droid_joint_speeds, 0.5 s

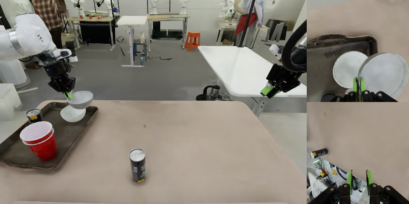R joints 11 -11 -29 -116 23 91 -29, 454 -447 251, -9 53 -84, 14 -83 -54, 30. L joints -12 11 11 -106 -16 114 17, 598 351 141, -4 -22 -97, -16 -96 22, 4. Camera -90 -35 569, 83 0 -55, 0 -100 1

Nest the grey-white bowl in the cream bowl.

[0.00, 0.00, 0.00, 0.00, 0.00, 0.00, 0.00, 0.64, 0.07, 0.02, 0.04, 0.01, -0.01, -0.01, 0.11, 1.00]
